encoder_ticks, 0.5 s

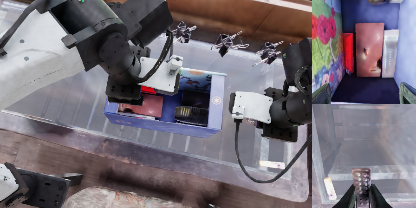R joints 16 92 76 -72 0 -75, 279 -228 131, 4 2 -100, 100 3 4, 16. L joints -38 104 97 -74 4 47, 289 71 169, 10 -15 -98, -99 -8 -8, 71. Camera 124 4 625, 28 3 -96, 21 -98 3
2232,3092,2911,1233,2044,1191,16,1615,3230,3157,1208,2088,2587,71

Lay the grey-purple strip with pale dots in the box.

2426,3239,3203,1099,2032,1373,11,1885,2978,2922,1263,2261,2848,71
